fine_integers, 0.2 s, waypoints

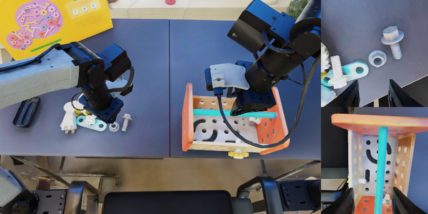R 180 -132 215, -1 24 -97, 100 -1 -2, 46. L 228 189 75, 1 -1 -100, -59 -81 0, 37. Camera -71 52 670, 48 -3 -88, -4 -100 1
18049,-13221,21522,-21043,-20728,-2361,4603,22775,18926,7509,29799,-9786,154,3691

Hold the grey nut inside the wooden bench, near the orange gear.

17822,-12337,22745,-20556,-20675,-2945,4644,22291,18803,6407,29735,-10353,-123,3592
